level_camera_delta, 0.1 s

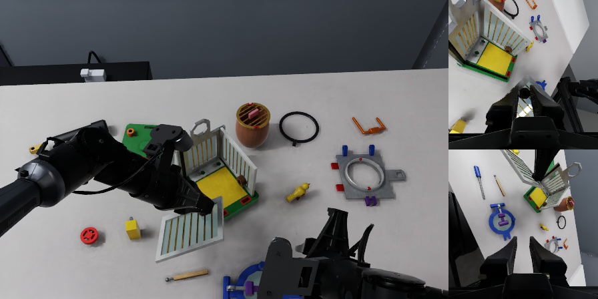R 112 555 200, -21 84 50, 27 -44 86, 25. L -40 590 315, 66 75 8, 67 -53 -53, 20. Camera 719, 0 81 59, 100 0 0

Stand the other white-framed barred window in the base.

R480487501512486499501 L527493484492502494480
